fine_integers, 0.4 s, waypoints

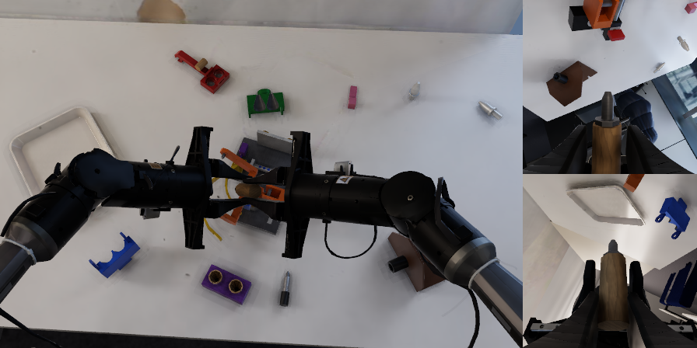R 260 23 262, 24 84 -48, -91 2 -41, 18. L 270 45 241, 26 -74 -62, 91 -2 41, 27. Camera -1 -14 873, 43 4 -90, 6 -100 -2
25983,2287,26175,-16441,13273,4902,1847,27001,4507,24054,17589,14187,-3710,2741

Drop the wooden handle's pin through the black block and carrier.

25968,2276,26225,-16440,13271,4902,0,26225,6882,26037,17605,14176,-3696,2695
